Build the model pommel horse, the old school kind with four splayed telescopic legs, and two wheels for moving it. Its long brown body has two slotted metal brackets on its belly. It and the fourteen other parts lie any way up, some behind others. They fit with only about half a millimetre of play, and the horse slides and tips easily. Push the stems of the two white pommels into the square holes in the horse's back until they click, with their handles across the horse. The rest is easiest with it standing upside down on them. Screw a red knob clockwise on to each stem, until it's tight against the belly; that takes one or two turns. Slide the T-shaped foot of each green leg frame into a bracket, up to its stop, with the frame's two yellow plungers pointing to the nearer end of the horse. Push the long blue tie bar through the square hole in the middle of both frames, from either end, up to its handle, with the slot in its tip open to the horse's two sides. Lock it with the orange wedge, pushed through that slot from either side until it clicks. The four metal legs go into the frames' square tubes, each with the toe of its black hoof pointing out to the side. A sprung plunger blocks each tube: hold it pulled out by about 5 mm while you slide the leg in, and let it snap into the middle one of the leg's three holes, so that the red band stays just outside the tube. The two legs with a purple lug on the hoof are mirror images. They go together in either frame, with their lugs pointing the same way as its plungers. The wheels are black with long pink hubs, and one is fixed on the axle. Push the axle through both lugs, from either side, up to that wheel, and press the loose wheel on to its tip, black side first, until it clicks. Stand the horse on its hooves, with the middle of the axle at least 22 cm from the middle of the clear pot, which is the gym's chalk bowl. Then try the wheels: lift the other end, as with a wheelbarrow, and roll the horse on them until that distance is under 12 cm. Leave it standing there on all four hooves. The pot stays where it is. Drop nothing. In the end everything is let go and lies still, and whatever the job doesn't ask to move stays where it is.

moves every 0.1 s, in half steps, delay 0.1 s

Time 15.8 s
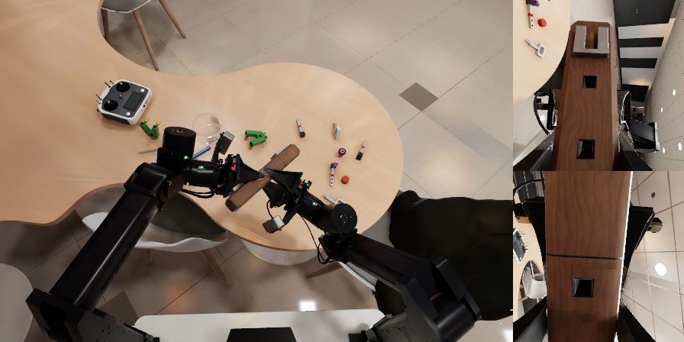C562 R501649327417467546533406492052 L501648324594533504533406492052

L500502500498500499489
hold
hold
hold
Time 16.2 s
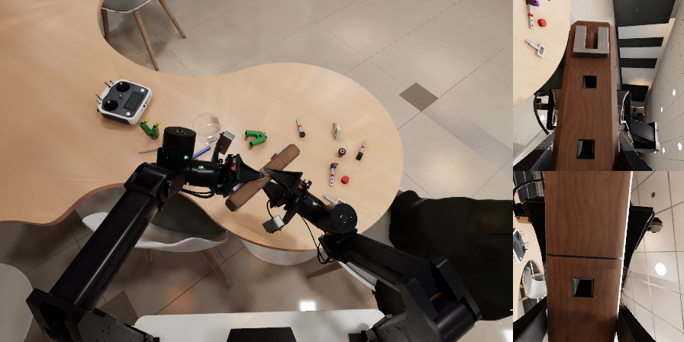C562 R501649328417467546533406492052 L501648324594532504533406493052

hold
R500498500500500500514
R500498500500500500514
R500500500500500500511
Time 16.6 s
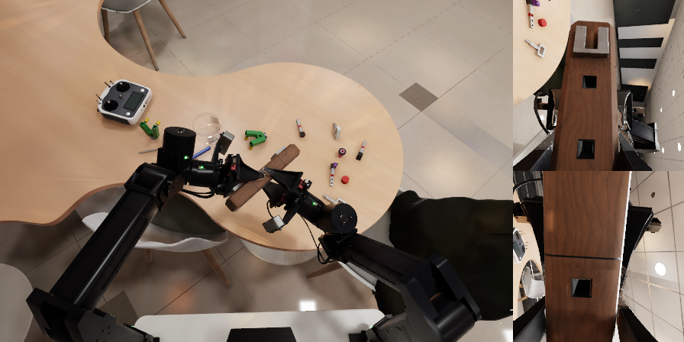C562 R501648328418466546533406490064 L500649324594533504533406493052

R498504499 L501496498
R498506499 L501496498
R498506499 L501496498
R498506499 L501496498
R520514489 L501496498
R540524477 L501496498
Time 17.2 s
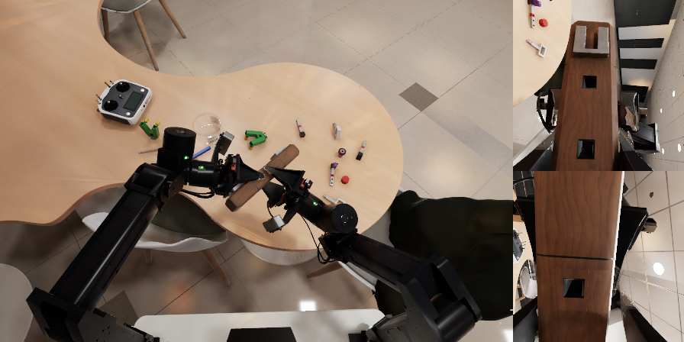C562 R501648327418466546533406491065 L500649324594533504533406494052

R560518466 L501496498
R566506460 L501494498
R582506483481498504500 L500494500
R596516508464502507500 L500496500
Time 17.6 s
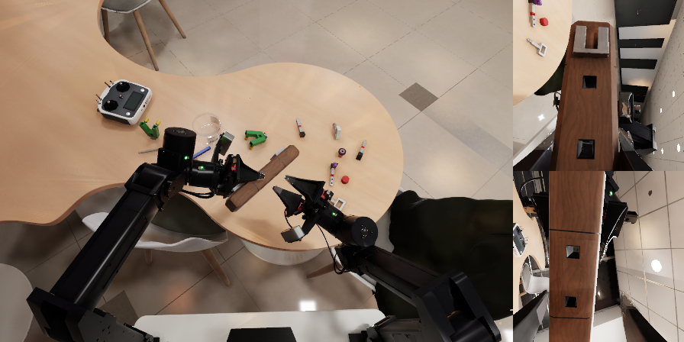C562 R516649322419466548534406492065 L500649324594533504533406494052

R573534567442508514500
R538544611430512518500
R524554628428516521500
R528558623432520522500
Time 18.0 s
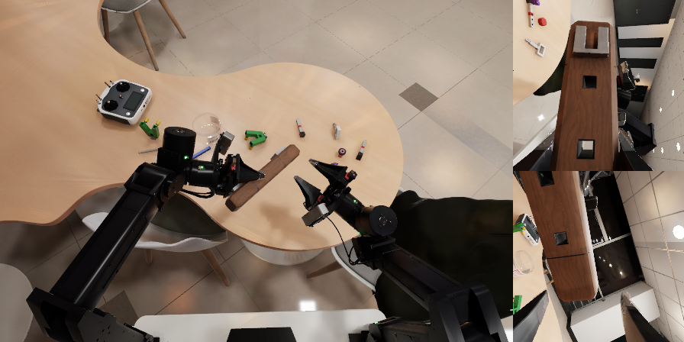C562 R527654338427478565544413521065 L501649324595532504533406493052

R534566620433524524500
R542570623432526526500
R548578618433530527500 L487508533497492498490
R551582610436530527500 L476516564493484495490
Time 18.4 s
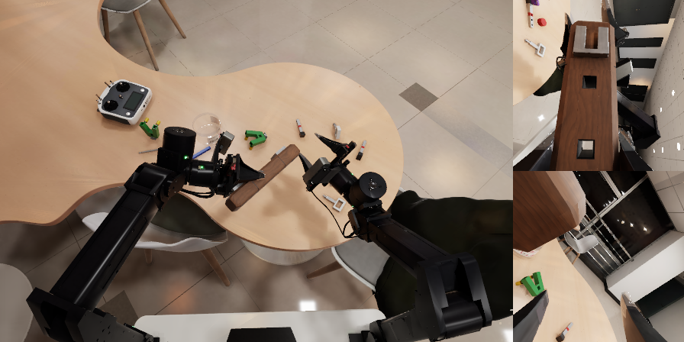C562 R534664361442497581562434542065 L500648325595531504532405493052

R558590603438534528500 L460526598488476492490
R563594599438536530500 L450526609487472491490
R570602589438542530500 L442526610488472489490
R575606582440544532500 L438526605488474489490
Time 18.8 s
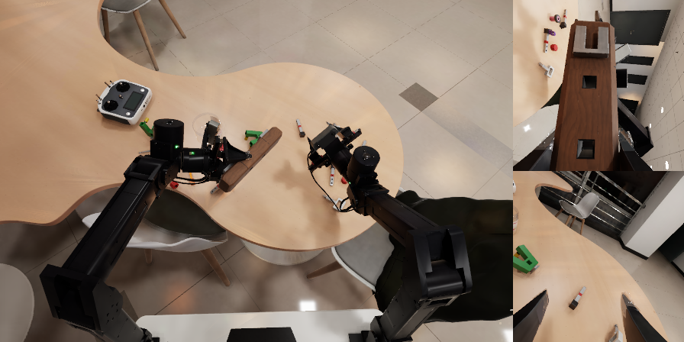C562 R546679380461520590582463543065 L490655345594528518527404506052

R581610570443548531500 L431526598489476488490
R585612560444550529500 L427528593489476488490
R582606544450548527500 L434524576491478489490
R575598532455546523500 L444520561492482490490
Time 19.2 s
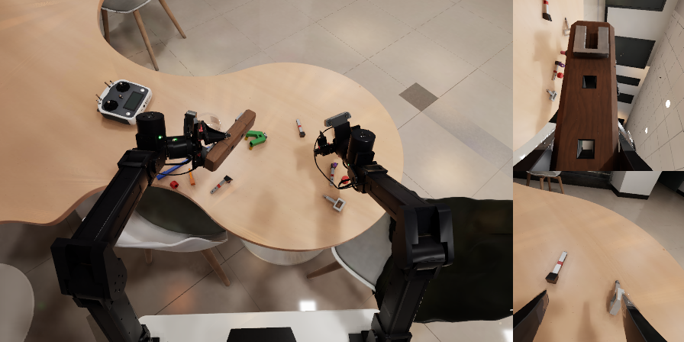C562 R561697393485544588597490522065 L476662362592523531519403517052

R558578518466536518500 L458512544496488492490
R542560509475526512500 L467510534496490495490
R522534503486514507500 L482504519497494498490
R506518499492504504500 L493498510
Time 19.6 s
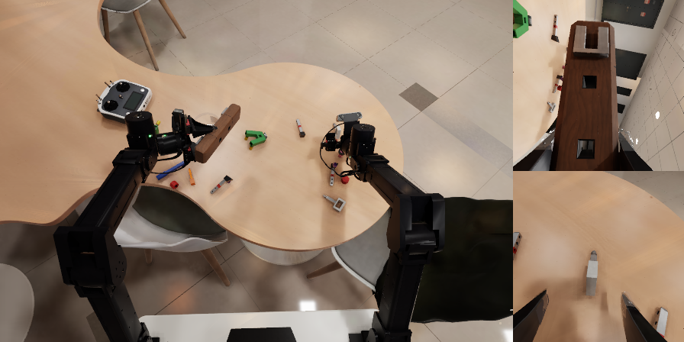C562 R570707396497557582600500504065 L470665368591521536514403520052

R499508497 L499496504
R498508499
R498508499
R497508498
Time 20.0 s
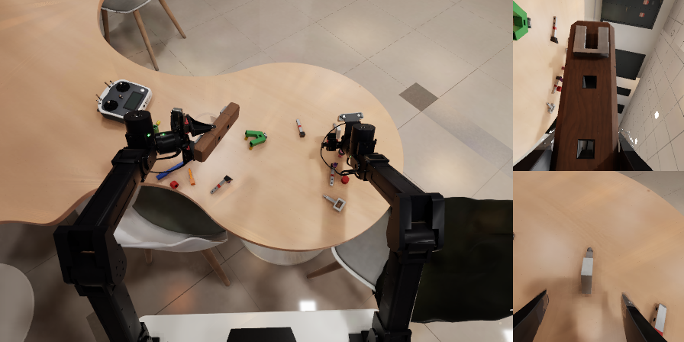C562 R571707396497558582600500503065 L470664368591520535514403520052

R497508498
R498506499
R498504499
hold
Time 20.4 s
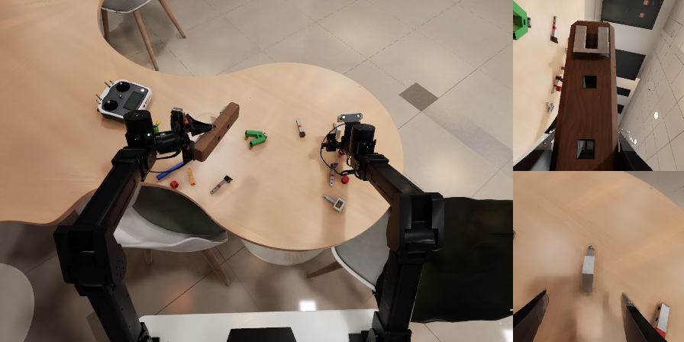C562 R570708396496558581600501504065 L470664368591520535514403521052

hold
hold
hold
hold
R500500500500500500465
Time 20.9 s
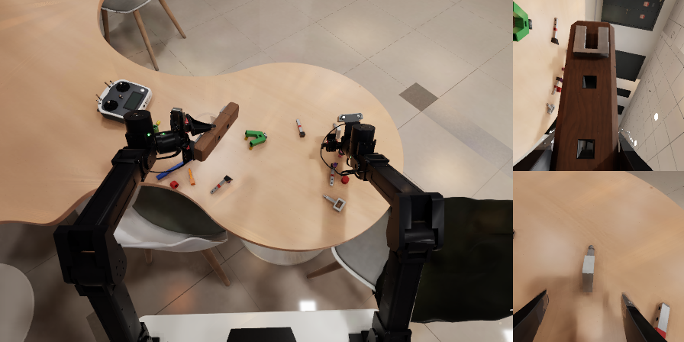C562 R570708396496558581600501504065 L470664369591521536514403521052

R500500500500500500465
R500500500500500500477
R500500500500500500495
hold
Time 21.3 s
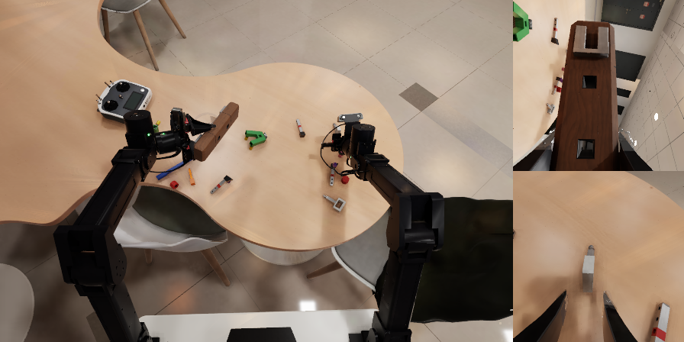C562 R570708396496558581600501504030 L470664369591521536514403521052

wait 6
R499514519
R498526535502502501500
R500532536
R499526533
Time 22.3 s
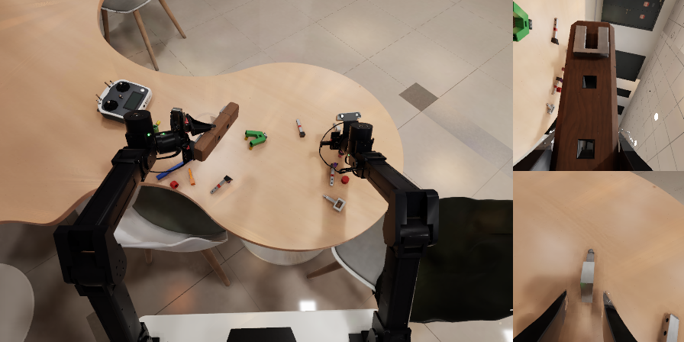C562 R570712400496558581600501504030 L470664369591521536514403521052

R499512526
R500510517
R502506508
R502502504
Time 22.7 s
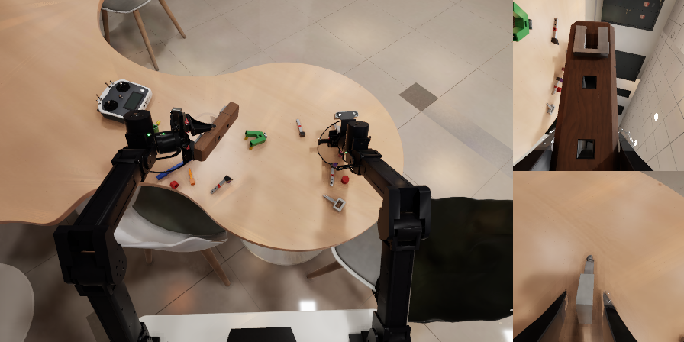C562 R570715404496558581600502503030 L470664369591521536514403521052

hold
hold
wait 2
R502500501501502498475
R500500500501500498475
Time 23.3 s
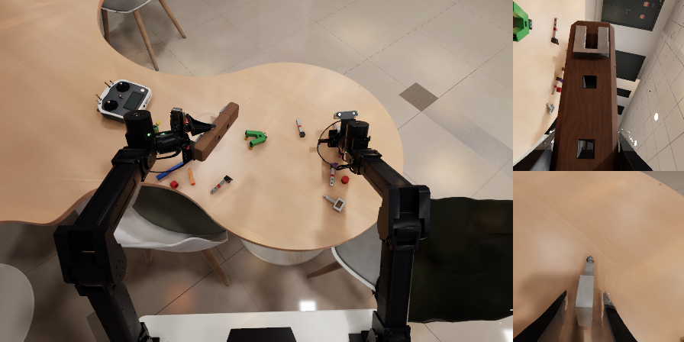C562 R570715405496558581600502503019 L470664369591521536514403521052

R500500500501500498486
R500500500502500501494
R499500502502500501494
R500500500500500500494
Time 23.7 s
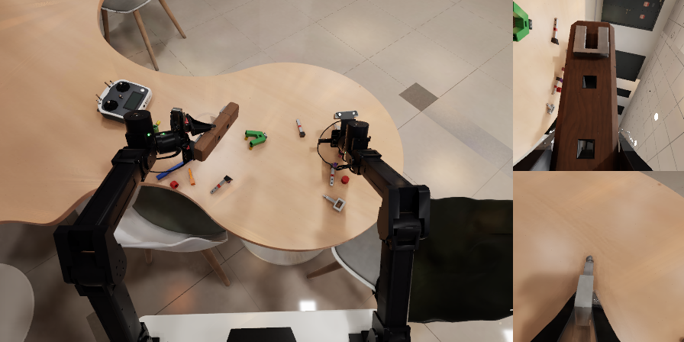C562 R570715405497558582600502503011 L470664369591521536514403521052

hold
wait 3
R499462487
R501424474
R458402474505486506490
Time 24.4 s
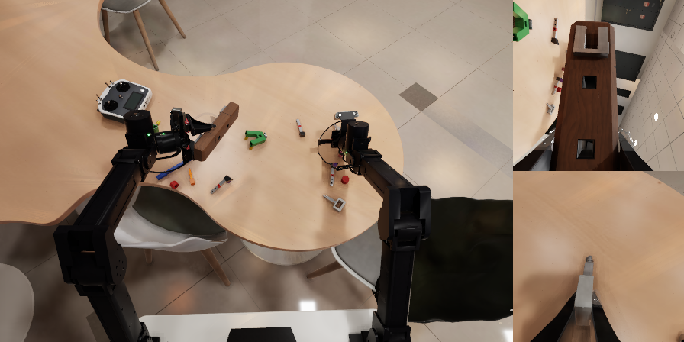C562 R570711402497559580600501503011 L470664369591521536514403521052

R413404479513470513490
R372434475511456520490
R360444475511450522490
R365436471514450522490
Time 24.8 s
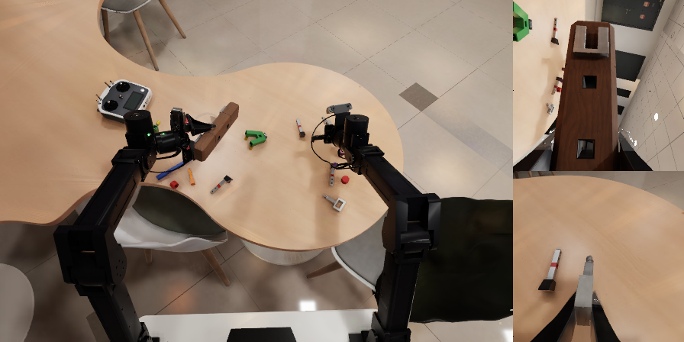C562 R551698398473553581596511525011 L470664369591521536514403521052

R368432466514448522490
R369428454515448520490
R370430445515446520490
R377428436517446521490
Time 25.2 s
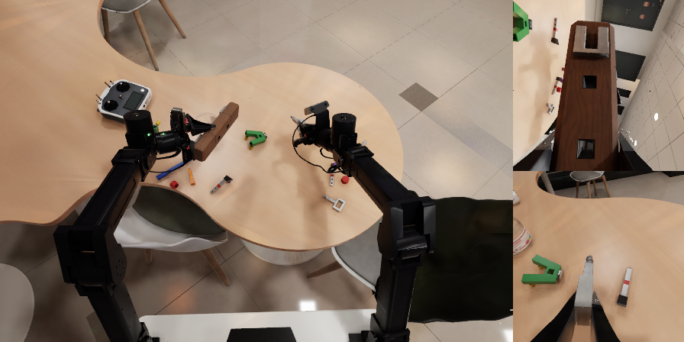C562 R527687391443541571582520554011 L470664369591521536514403521052

R383428427515446520490
R388428419515446520490
R391428411516444518490
R409436414515448517490
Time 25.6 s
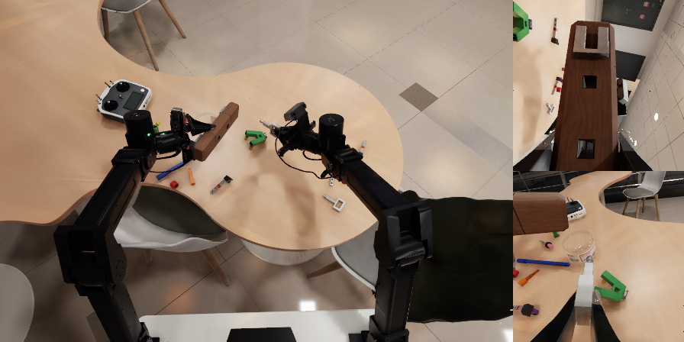C562 R506676377418528550556524579011 L470664369591521536514403521052

R424442419512454515490
R442458453509472508490 L500500500503500499490
R452472482507484505490
R472484498505494503490
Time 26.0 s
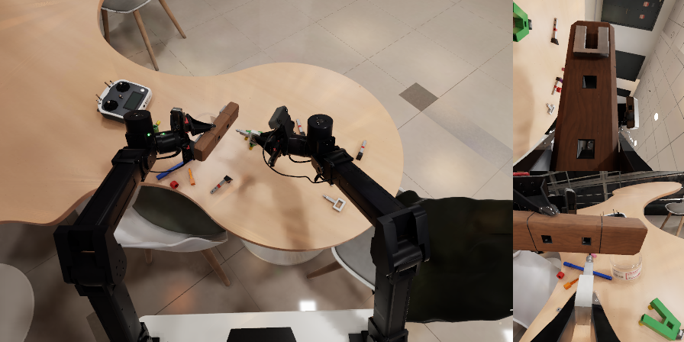C562 R494668368408520534538522590011 L470664369591520536514403520052

R491500499
hold
hold
hold
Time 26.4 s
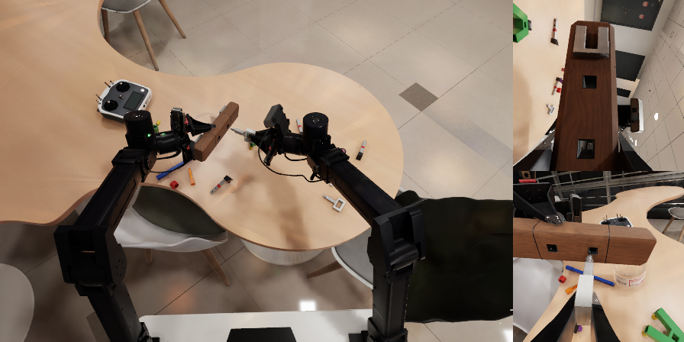C562 R493668368408519533537522590011 L470664369591520536514403520052

hold
R498500503
R495502507
R489500509
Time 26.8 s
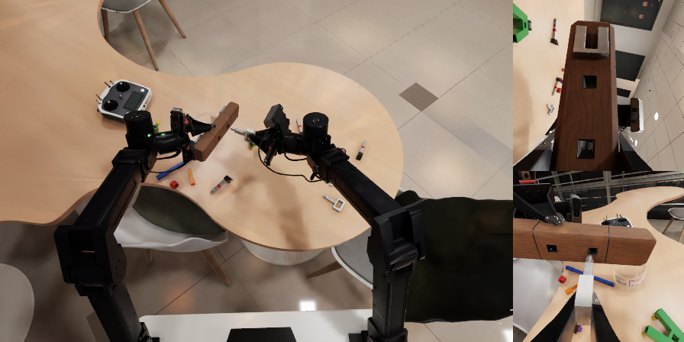C562 R493669368408519533537522590011 L470664369591520536514403520052

R484498509
R486498503
R493500500
hold
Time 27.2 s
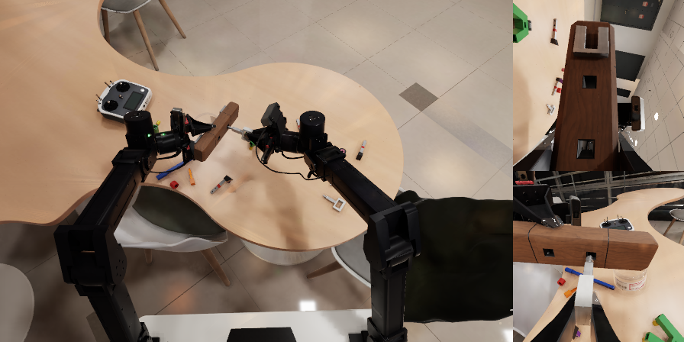C562 R491669369407519532536522591011 L470664369591520536514403520052

hold
hold
R498500503
R498500503
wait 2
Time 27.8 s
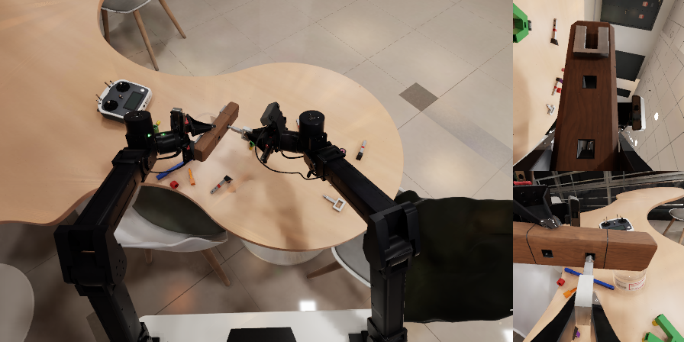C562 R490669370407519533536522590011 L470664369591520536514403520052

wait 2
R497500501
hold
R496502502
R496500502
R493500503
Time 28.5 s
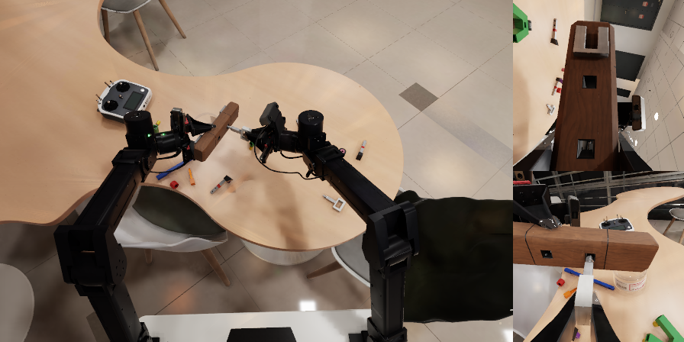C562 R490669370407519533537522590011 L470664369591520536514403520052

R493500503
R494500501
R496500502
R493500503
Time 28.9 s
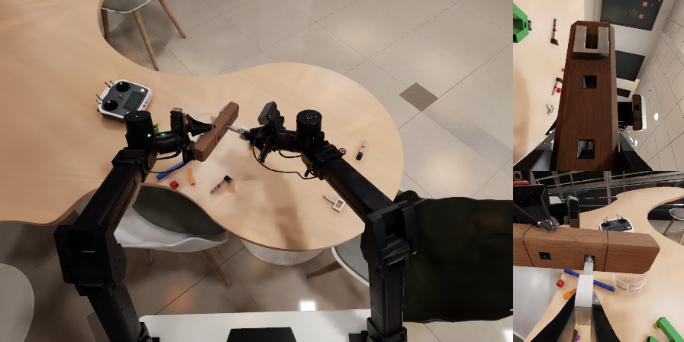C562 R489668370407519533537522590011 L470664369591520536514403520052

R492500502
R493500503
R494500501
hold
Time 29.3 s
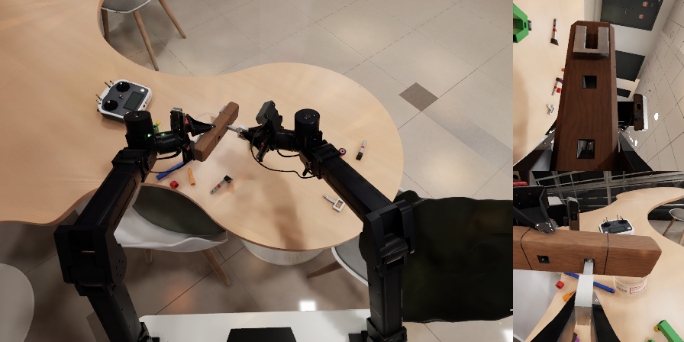C562 R488668371407519533537522590011 L470664369591520536514403520052

hold
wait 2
R494502501502502501490
R491500503
R486498507
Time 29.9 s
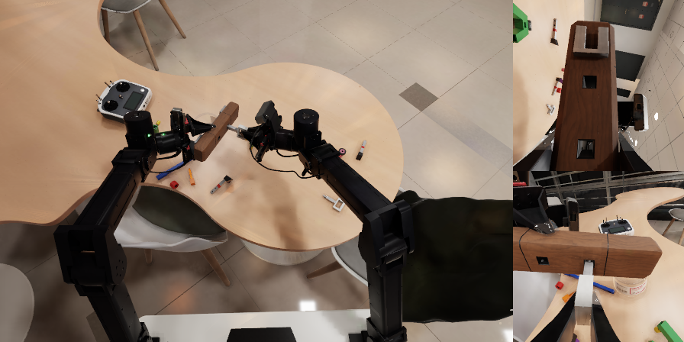C562 R487668371408519534537522590011 L470664369591520536514403520052

R482498509
R480500508
R480498508
R483498508
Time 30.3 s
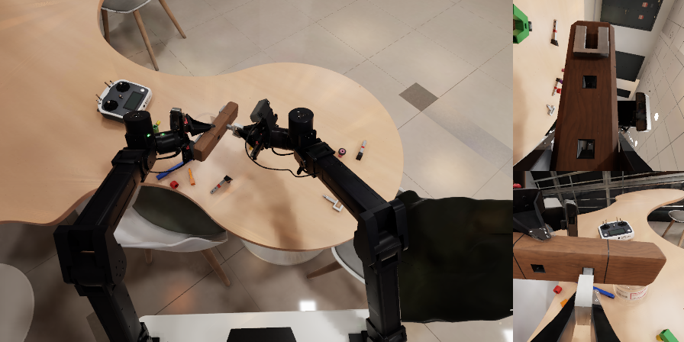C562 R483668373408518534537522590011 L469664369591520537514403520052

R483498508 L505498496
R484498506 L505498496
R485498504 L505498496
R485498504 L506498495
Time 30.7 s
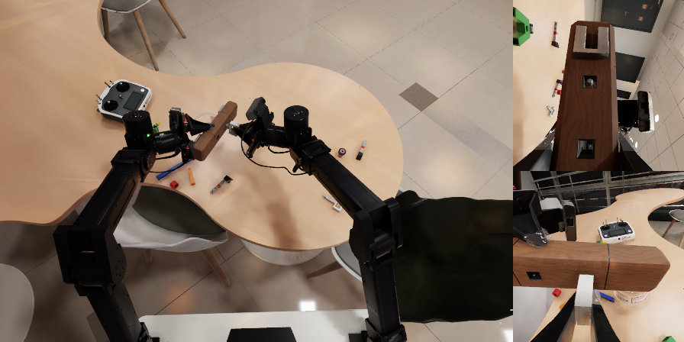C562 R481668374408519533537522590011 L469664369590521538514403520052

R485498504 L505498496
R492500502
R494500501
hold
